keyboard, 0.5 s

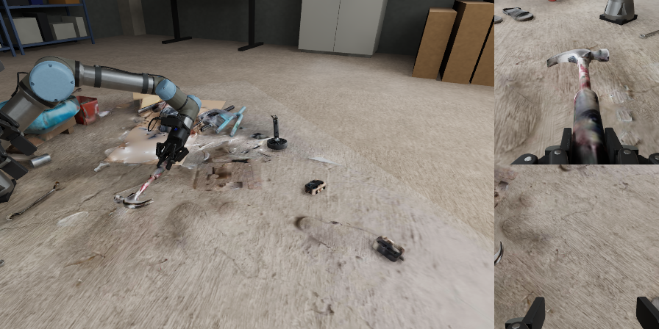R -383 264 456, 45 88 18, 40 -2 -92, 88. L -315 576 979, -30 52 -80, -94 0 34, 35. Camera 688, 0 50 86, 100 0 0

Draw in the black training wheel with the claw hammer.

L> d19 r14 w17 q17 x35
